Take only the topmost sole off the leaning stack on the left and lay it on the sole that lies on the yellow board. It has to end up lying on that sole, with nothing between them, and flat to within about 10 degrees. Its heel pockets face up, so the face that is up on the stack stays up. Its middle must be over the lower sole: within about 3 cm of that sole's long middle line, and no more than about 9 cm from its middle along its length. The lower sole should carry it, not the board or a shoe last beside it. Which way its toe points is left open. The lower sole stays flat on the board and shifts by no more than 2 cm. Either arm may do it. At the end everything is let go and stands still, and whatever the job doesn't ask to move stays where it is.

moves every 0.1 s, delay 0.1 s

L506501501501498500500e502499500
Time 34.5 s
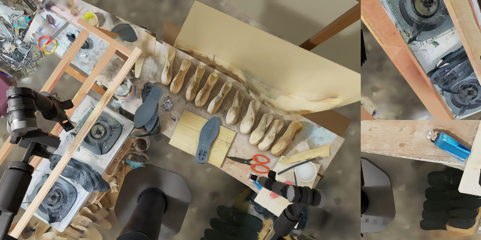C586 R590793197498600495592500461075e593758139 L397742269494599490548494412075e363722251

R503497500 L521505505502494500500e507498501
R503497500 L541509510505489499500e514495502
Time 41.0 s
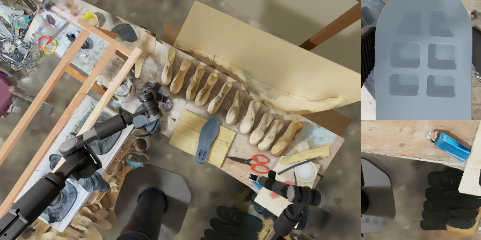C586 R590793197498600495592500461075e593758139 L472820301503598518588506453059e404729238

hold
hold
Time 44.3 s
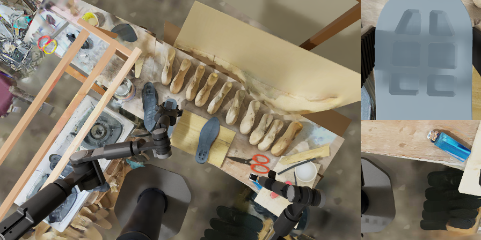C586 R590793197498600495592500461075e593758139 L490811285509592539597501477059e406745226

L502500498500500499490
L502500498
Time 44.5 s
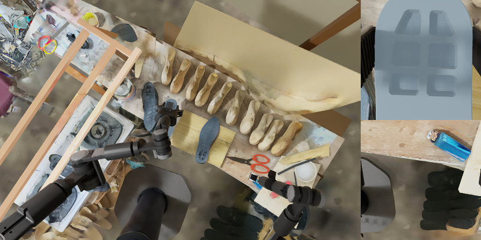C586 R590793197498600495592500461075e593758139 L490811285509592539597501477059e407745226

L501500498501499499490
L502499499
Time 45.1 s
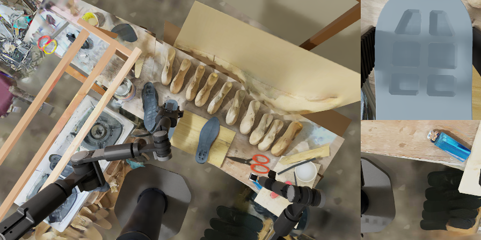C586 R590793197498600495592500461075e593758139 L491811284509591541598500478059e407746225

L502500498
L501501498
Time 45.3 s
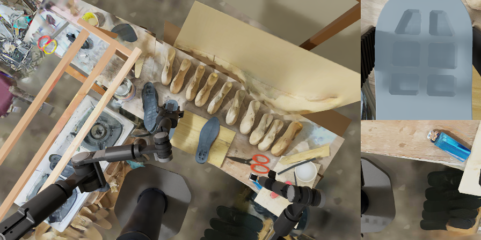C586 R590793197498600495592500461075e593758139 L491810284509590542598500478059e407747224

hold
hold
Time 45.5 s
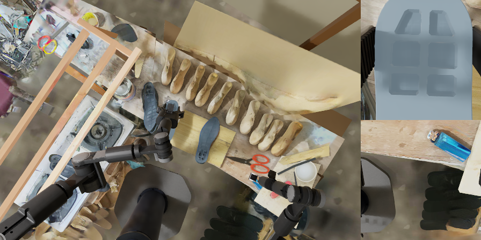C586 R590793197498600495592500461075e593758139 L492811284509591541598500478059e407747224

hold
R493499507501499500500e497500504
R475497527505498498500e488498515
R452491551510495496500e476494529
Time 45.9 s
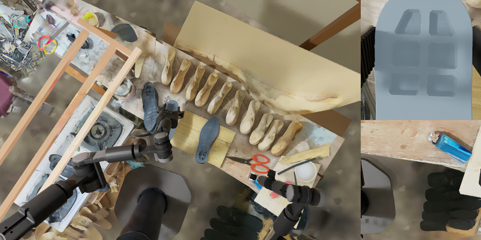C586 R588793200499600496592499462075e592758141 L492811284509591541598500478059e407747224

R430482568514492496500e467489540
R415471574517490496500e462483544
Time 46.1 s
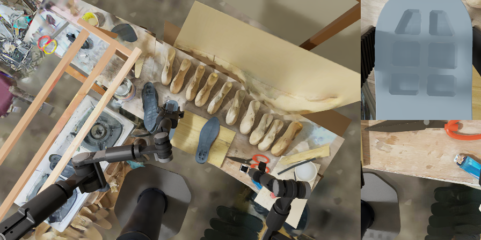C586 R581792209502600502593499464075e589757145 L491811284509591541598500478059e407747224

R408463570519489495500e460479544
R410460559519489496500e462478538
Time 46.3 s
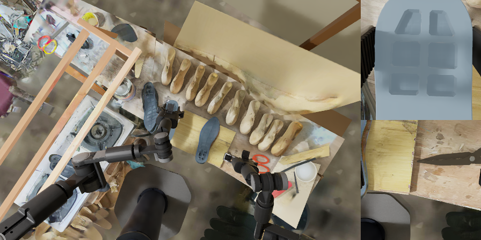C586 R559785229506598518596500471075e579753156 L491811284509591541598500478059e407747224

R424464542515490497500e469480529
R451476523509493498500e480486518
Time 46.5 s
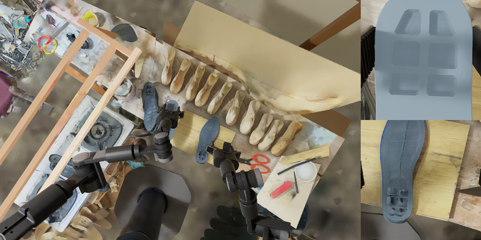C586 R542777240507595532597501478075e572749163 L491811284509591541598500478059e407747224

R480490509504497499500e492494507
R496498502
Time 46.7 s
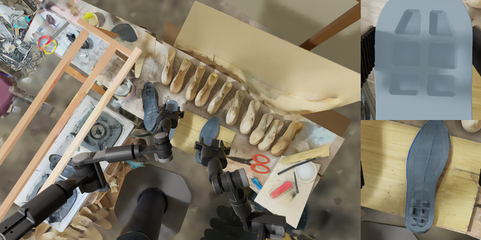C586 R534773244506593537598501482075e569747167 L491811284509591541598500478059e407747224

hold
hold
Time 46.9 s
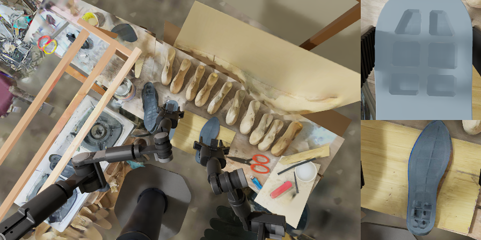C586 R533773245507592537598500482075e568746167 L491811284509591541598500478059e407747224

hold
R497504502501501499500e498501500
R491516509502504498500e493505498
R483530516505506496500e486510496
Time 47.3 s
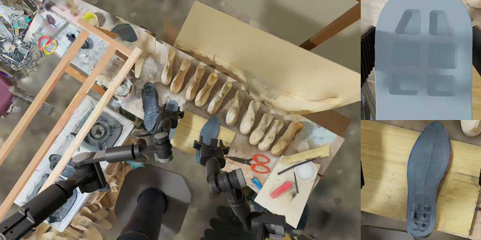C586 R533774246509592539598499479075e568747167 L491811284509591541598500478059e407747224

R474540520508507495500e480514494
R465546521511506494500e475516492
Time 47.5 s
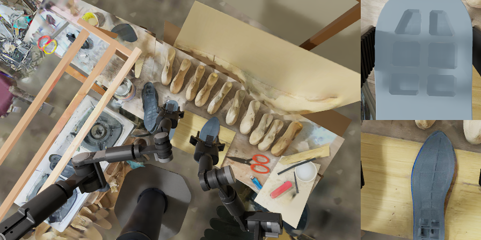C586 R530780251514589543596498473075e565749166 L491811284509591541598500478059e407747224

R457546521514504493500e472516491
R448542519517500493500e471516491
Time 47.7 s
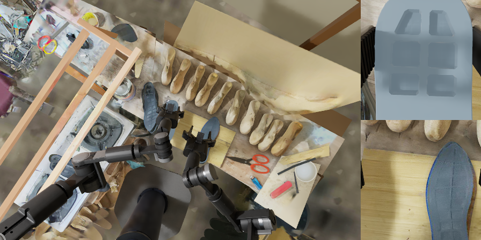C586 R523790257521583552594496467075e560752164 L491811284509591541598500478059e407747224

R441534515518495494500e473515490
R438525511518492496500e475513490
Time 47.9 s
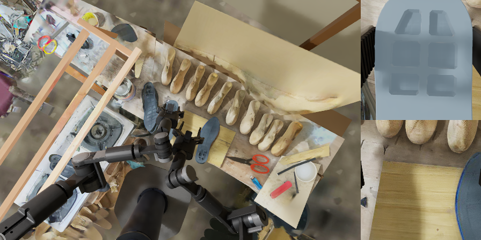C586 R512797262525573563594496467075e554755162 L491811284509591541598500478059e407747224

R440517505516491498500e479510491
R450512500512491499500e484507493
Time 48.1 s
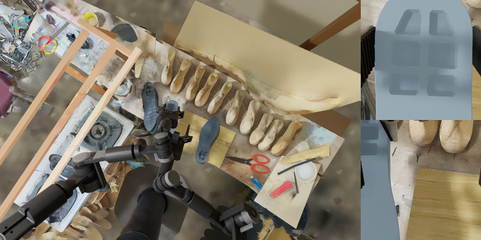C586 R499801265523563574596498472075e549758161 L491811284509591541598500478059e407747224

R469507498507494500500e491504496
R488503499502498500500e497502498
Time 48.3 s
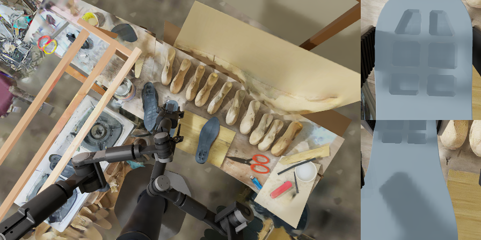C586 R490803265518557580597500478075e546759160 L491811284509591541598500478059e407747224

R497501499
hold
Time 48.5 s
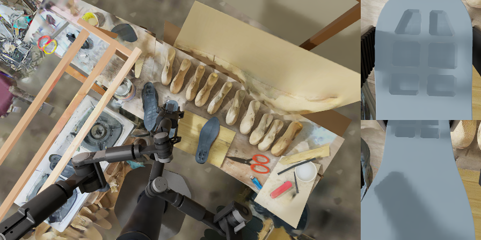C586 R488804265518556581598500479075e545759159 L491811284509591541598500478059e407747224

hold
hold
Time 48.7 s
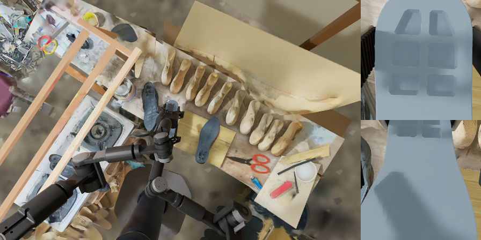C586 R488804265518556581598500479075e545759159 L491811284509591541598500478059e407747224

R501506510e497500500
R505516528e490500501
R506518530e489499501
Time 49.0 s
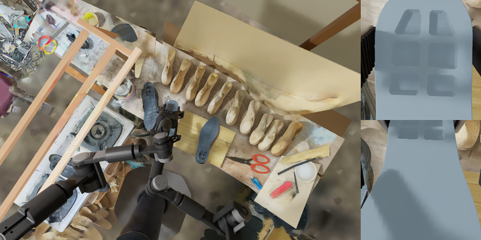C586 R488806269517556581598500479075e544759159 L491811284509591541598500478059e407747224

R504510513e494499501
R501502502
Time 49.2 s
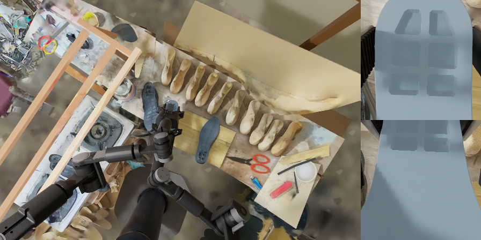C586 R490809274518556581598500479075e542759160 L491811284509591541598500478059e407747224

hold
hold
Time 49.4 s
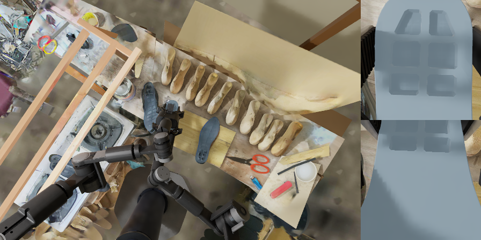C586 R490810274518556581598500479075e542759160 L491811284509591541598500478059e407747224

hold
R500500500501500500491
R500500500501500500491
R500501499500500500481
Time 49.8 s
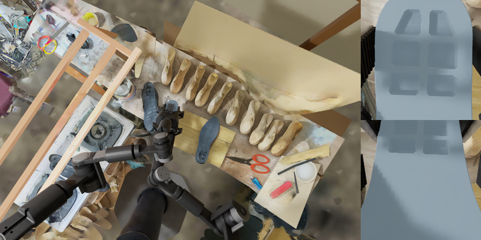C586 R490809274518556581598500479069e542759160 L491811284509591541598500478059e407747224

R500500500500500500481
R500500500500500500483
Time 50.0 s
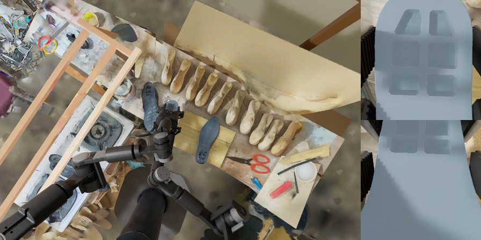C586 R490809274518556581598500479063e542759159 L491811284509591541598500478059e407747224

R500500500500500500491
R500500500500500500491
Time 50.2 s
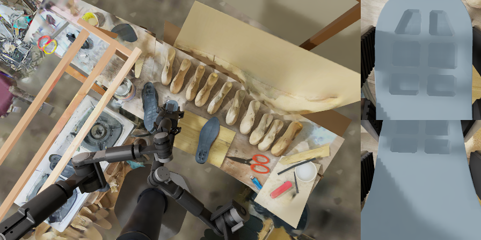C586 R490809274518556581598500479063e542759159 L491811284509591541598500478059e407747224

R500501500500500500491
hold
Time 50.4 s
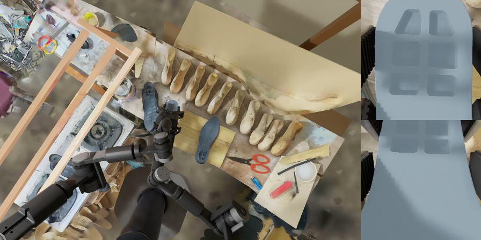C586 R490809274518556581598500479063e542759159 L491811284509591541598500478059e407747224

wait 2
L500500500500500500516
L500500500500500500516
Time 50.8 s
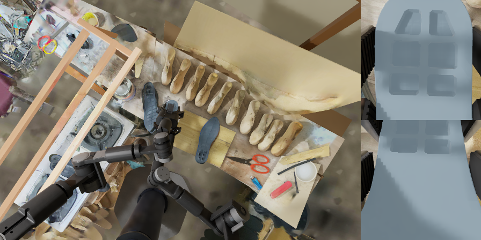C586 R490809274518556581598500479063e542759159 L491811284509591541598500478060e407747224

L500499500500500500514
L500498500500500500505
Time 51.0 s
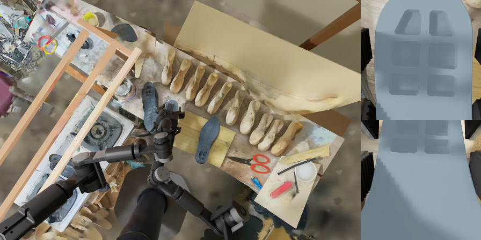C586 R490809274518556581598500479063e542759159 L491811284509591541598500478071e407747224

L500493501
L500488502
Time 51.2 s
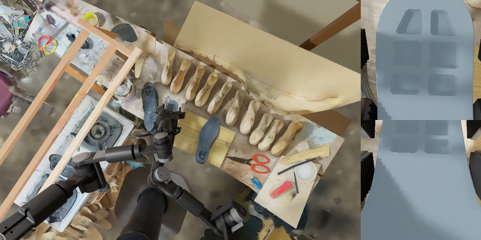C586 R490809274518556581598500479063e542759159 L491810283509591541598500478072e407747224

L500491501
L499491502
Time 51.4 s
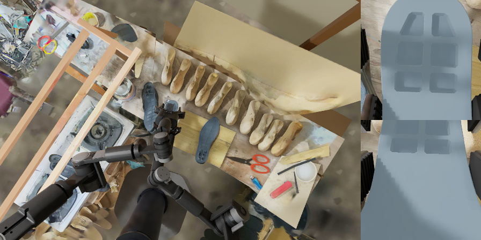C586 R490809274518556581598500479063e542759159 L491808284509591541598500478072e408746224

L496489503
L497491503
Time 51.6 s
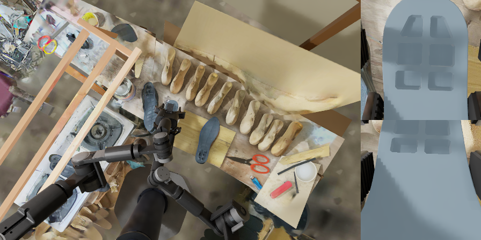C586 R490809274518556581598500479063e542759159 L491806284509591541598500478072e408746225

L499497502
hold
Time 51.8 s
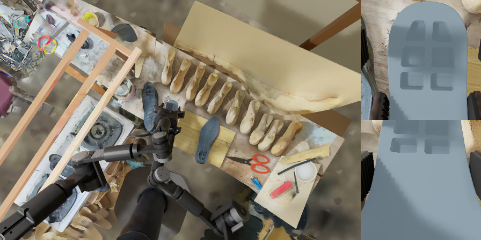C586 R490809274518556581598500479063e542759159 L491805284509591541598500478072e407745225

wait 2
R511504498500501500490e509501499
R541513491501503500490e535504494
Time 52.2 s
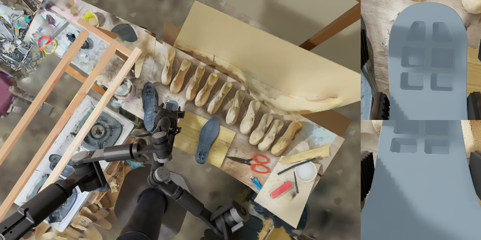C586 R490809274518556581598500479063e543759159 L491805284509591541598500478072e407745225

R575524480501504499490e564505485
R597531468500505498490e582502477
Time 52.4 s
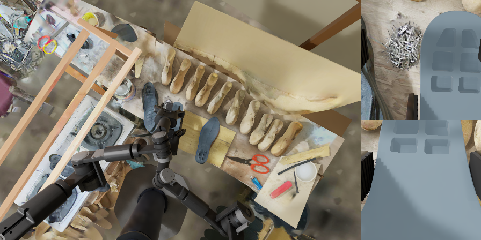C586 R499813271519555581597502476063e552760157 L491805284509591541598500478072e407745225

R603531459499506498490e585495472
R589525458498505499490e573490472
